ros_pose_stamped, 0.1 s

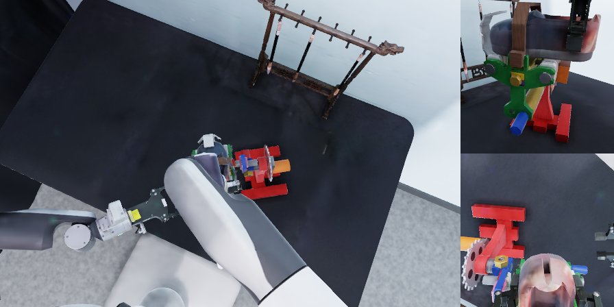R 397 -27 261, 9 -2 -100, -65 76 -7, 61. L 345 73 122, 78 -58 -23, -59 -81 2, 37. Camera 321 -96 1029, 21 11 -97, 48 -88 0
right_pose: {position: {x: 0.3973, y: -0.0270, z: 0.2610}, orientation: {x: -0.348, y: 0.936, z: -0.023, w: 0.041}}
right_gripper: {position: 0.0606}
left_pose: {position: {x: 0.3454, y: 0.0725, z: 0.1215}, orientation: {x: 0.748, y: -0.240, z: 0.587, w: 0.198}}
left_gripper: {position: 0.0366}

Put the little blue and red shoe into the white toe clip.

right_pose: {position: {x: 0.4010, y: -0.0237, z: 0.2611}, orientation: {x: -0.349, y: 0.936, z: -0.023, w: 0.041}}
right_gripper: {position: 0.0198}
left_pose: {position: {x: 0.3451, y: 0.0725, z: 0.1214}, orientation: {x: 0.748, y: -0.239, z: 0.587, w: 0.198}}
left_gripper: {position: 0.0380}
